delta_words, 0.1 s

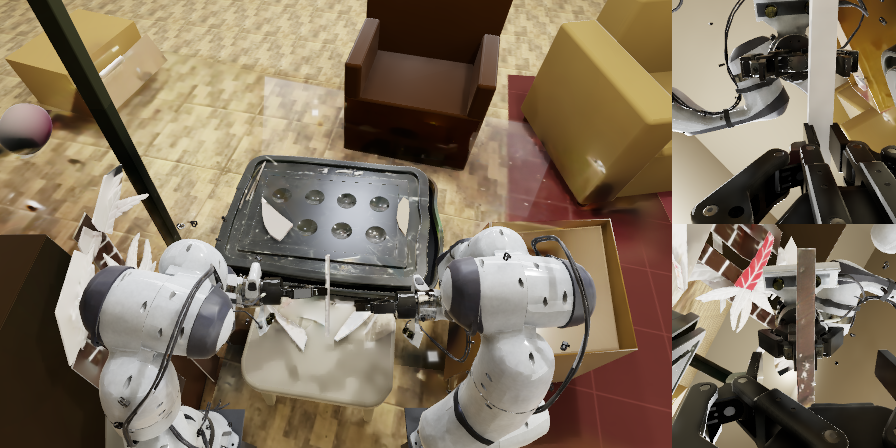R 44 1003 406, -100 0 -1, 0 -88 -48, 88. L -43 985 441, 100 3 1, -3 86 51, 15. Camera 1177, -1 83 56, 100 1 0

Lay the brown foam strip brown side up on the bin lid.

R left 8 near 2 tipaway 0 L left 2 up 5 away 4 tipnear 1 tipright 2 close 15
